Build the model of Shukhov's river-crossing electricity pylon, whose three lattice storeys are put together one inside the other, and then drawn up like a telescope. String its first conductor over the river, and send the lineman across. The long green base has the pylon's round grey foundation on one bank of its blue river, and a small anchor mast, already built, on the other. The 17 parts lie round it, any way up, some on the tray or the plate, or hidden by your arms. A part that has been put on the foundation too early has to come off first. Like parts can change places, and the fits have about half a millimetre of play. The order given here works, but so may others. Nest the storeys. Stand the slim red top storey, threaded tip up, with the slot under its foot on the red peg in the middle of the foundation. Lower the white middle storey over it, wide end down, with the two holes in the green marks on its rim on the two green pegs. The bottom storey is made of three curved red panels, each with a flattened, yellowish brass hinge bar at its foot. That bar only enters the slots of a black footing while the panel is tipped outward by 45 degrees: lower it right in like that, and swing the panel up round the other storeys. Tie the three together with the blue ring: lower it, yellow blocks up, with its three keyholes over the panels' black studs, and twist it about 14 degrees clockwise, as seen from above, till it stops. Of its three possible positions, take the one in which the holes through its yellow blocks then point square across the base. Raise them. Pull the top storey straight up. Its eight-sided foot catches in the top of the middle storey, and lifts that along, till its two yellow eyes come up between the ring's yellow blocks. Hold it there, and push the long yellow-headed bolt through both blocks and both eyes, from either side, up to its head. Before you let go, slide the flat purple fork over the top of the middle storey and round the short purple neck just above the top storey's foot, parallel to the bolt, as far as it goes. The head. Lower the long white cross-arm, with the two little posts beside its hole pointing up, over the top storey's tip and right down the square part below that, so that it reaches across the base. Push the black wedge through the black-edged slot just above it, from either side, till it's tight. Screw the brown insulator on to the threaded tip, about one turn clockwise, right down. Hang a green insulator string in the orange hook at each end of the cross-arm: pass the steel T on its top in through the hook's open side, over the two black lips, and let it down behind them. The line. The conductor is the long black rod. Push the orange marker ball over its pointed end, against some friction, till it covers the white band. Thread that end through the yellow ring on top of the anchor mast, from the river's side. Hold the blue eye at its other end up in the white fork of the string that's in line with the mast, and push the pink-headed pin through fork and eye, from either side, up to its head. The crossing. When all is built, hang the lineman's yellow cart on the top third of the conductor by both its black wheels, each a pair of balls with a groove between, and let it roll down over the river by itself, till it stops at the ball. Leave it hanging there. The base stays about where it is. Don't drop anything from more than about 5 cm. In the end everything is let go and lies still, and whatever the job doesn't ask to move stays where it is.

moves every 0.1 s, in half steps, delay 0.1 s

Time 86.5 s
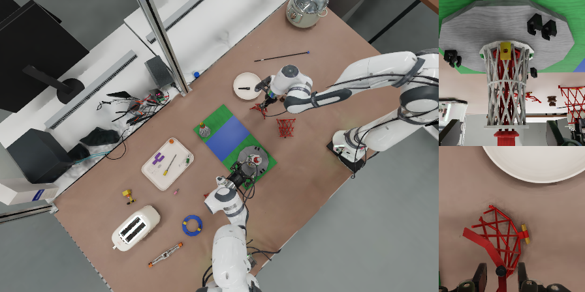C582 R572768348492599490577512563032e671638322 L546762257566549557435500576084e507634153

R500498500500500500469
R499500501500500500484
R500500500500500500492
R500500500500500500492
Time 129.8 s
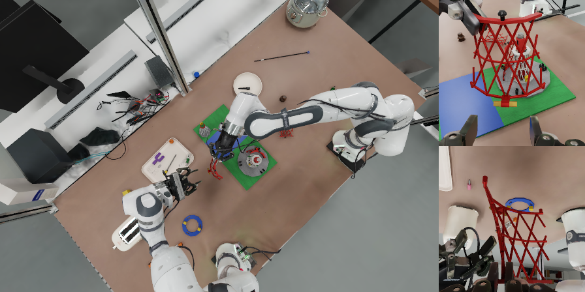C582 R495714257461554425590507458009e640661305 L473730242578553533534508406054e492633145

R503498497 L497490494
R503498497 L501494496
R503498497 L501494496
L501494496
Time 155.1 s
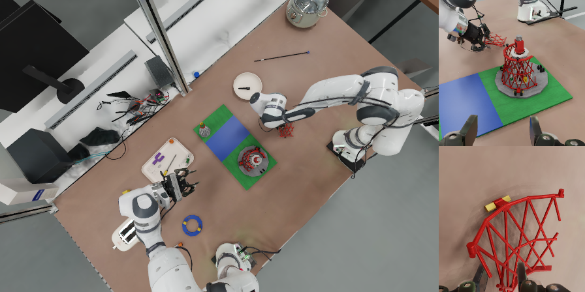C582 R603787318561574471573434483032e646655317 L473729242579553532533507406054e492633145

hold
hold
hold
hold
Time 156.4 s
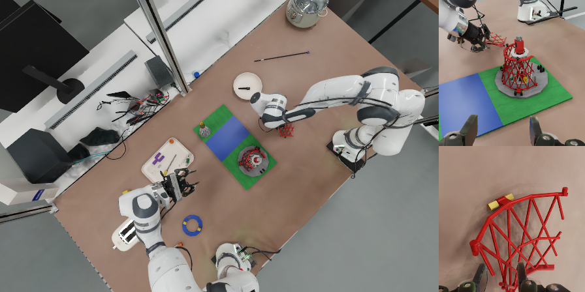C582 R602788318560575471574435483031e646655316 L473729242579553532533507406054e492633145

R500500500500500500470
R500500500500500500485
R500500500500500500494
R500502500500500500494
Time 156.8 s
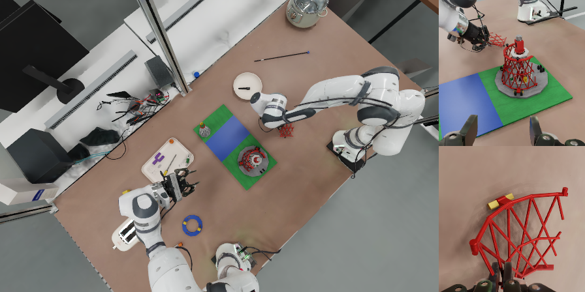C582 R602787318560575471574435483007e647655316 L473729242579553532533507406054e492633145

R500502500500500500494
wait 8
R500474500 L504498507487490493480
R499446501 L507498515477480486480
R482420499501504504494 L512498522464470479480
R469398498500508508494 L515498531460464475495
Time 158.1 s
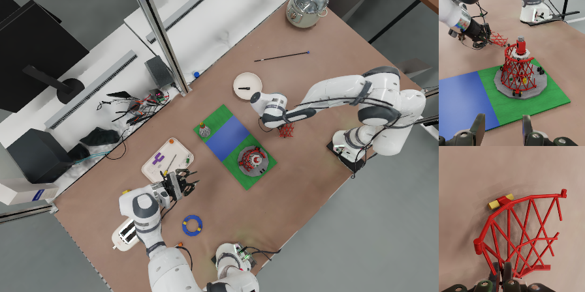C582 R602785318559575471574435483006e648653316 L474728242579552532539496408033e492634145

R440392492500516517495 L515498537459462471500
R419396491500524523495 L516500538459462471500
R391396492499532530495 L518502545450456465500
R367396494499538535495 L521504551443450461500
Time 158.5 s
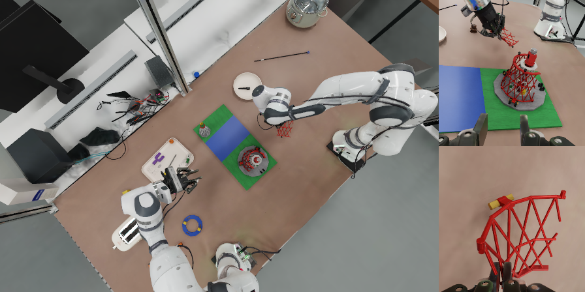C582 R591771316547582466580445477006e654647314 L476727246580549535554470421033e492634146

R350396494499542538495 L522506555434448456500
R344394494498542540495 L523506556431446453500
R341394491498542540495 L521506556431446450500
R341394488498542540495 L521506556430448449500
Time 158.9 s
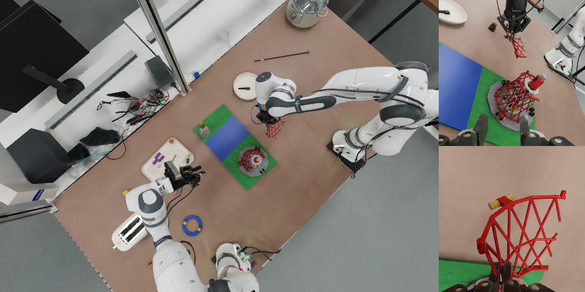C582 R569757315520589458585463461006e658643313 L480727252580545540560434454033e492634148

R341392488498542540495 L519506555430448446500
R343392487496542541495 L519506555430450446500
R343390487496542541495 L519506555430452446500
R344390485495540540495 L519506555430454443500
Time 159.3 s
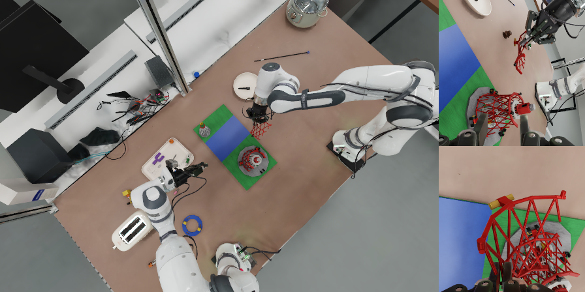C582 R546742314489590457581483444006e661641311 L484727258580539545545411498033e493635151

R356398485495538537495 L519504555430454443500
R365406484495534534495 L519504555430456440500
R389424485495528526495 L519504555430458440500
R409438484495522520495 L519504555431458439500
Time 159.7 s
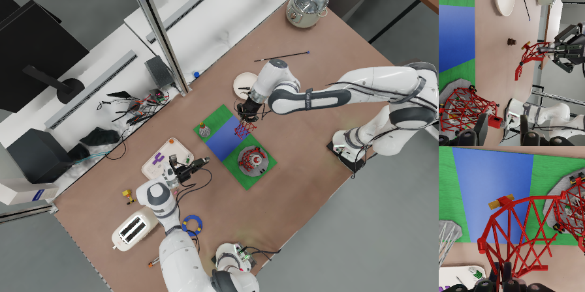C582 R527729313465585461572499431006e661640310 L488726265580533549513409540033e493637153

R439458485495514511495 L516506555430460437500
R459474488494508506495 L518506553430462437500
R473484491493504502495 L518506553431464436500
R477488492494504500495 L516506555431464436500
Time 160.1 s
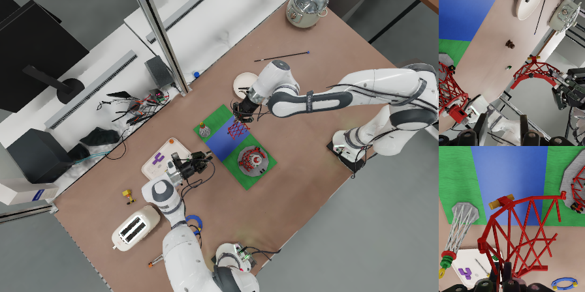C582 R522725312458583463569502427006e661640309 L491726271580527554477432569033e493638156

R477488492494502500495 L516506555431466433500
R479492493 L516506555432466432500
R484496493 L518504553432468432500
R491502497 L518506553434468430500
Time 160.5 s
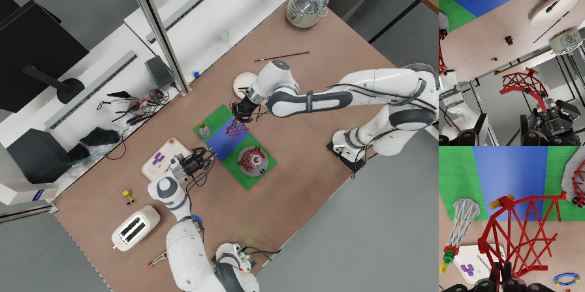C582 R519724311457582463567502426005e660641309 L495725277579520558447473581033e493639158

L518504553432470429500
L516504552434472427500
R504498501 L513504549440476433500
R506496500 L512506545447478437500
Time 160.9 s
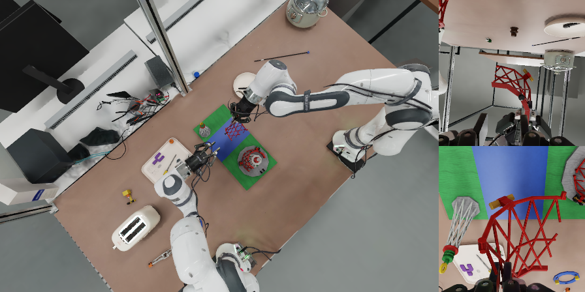C582 R518724311458582462568500426005e659642310 L498725283577515562436517575033e494640160

R504496499 L506506540457482450500
R504498499 L503506534465484458500
R504498499 L498504525478488473500
R506500500 L493504521490492485500
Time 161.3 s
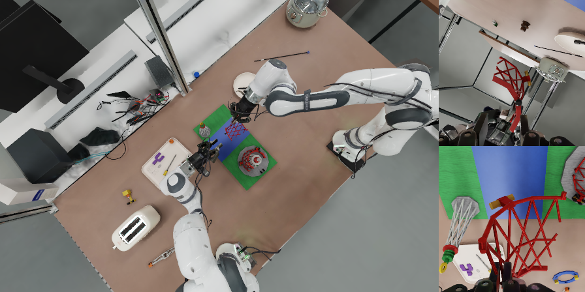C582 R518724311458582461568500427005e659642310 L501725287575510565439550562033e494641162

R506500500 L492504517497494492500
R506500500 L490504516500494494500
R506500500 L492504514500496494500
R506500500 L492504514
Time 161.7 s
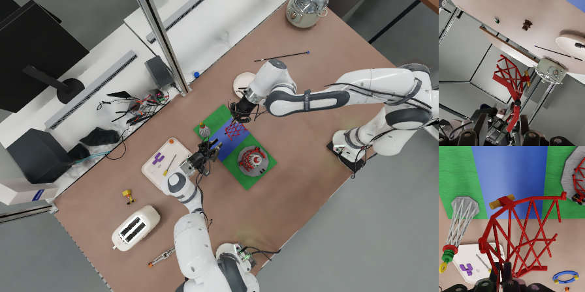C582 R518724311458582461568500427005e659642310 L500725287574509566440553560033e494641162

R506500500 L493504513
R506500500 L496502510
R506500500 L497498509
R506500500 L499496507
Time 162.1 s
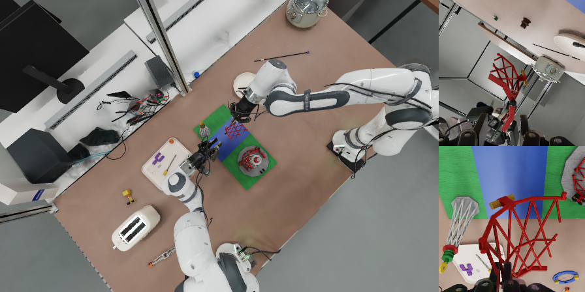C582 R518724311458582461568500427005e659642310 L500726288573509567440554559033e494642163

R506500500 L500496506
R506500500 L500496503
R504500501
hold
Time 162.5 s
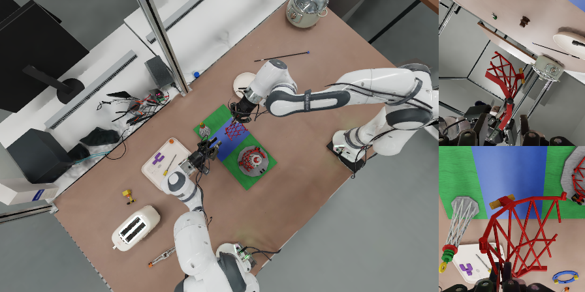C582 R519724311458582461568500427005e659642310 L499726289574508567440554559033e494642163

hold
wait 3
L513500515501506504500
L526500534503514506500
L540502547503518508500
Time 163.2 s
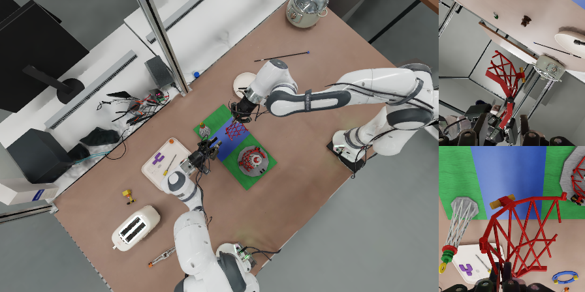C582 R519724311458582461568500426005e660642310 L500725290574508566441553560033e494643165

L547508552502518507500
L543514545500516508500
L537516533499512507500
L529516525499508507500
